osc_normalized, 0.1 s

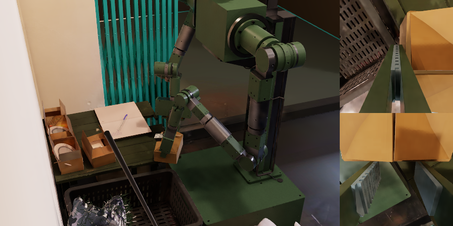R 305 -17 45, 10 17 -98, 84 -54 -1, 40. L 399 124 47, 17 -20 -96, -53 -84 8, 0. Base. Camera 889 1503 1128, -30 -80 -52, -94 35 0

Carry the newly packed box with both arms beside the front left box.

[0.003, 0.002, 0.008, 0.004, -0.003, -0.003, 0.07, 0.010, 0.013, 0.000, 0.030, -0.021, 0.012, 1.00, 0.000, 0.000, 0.000]
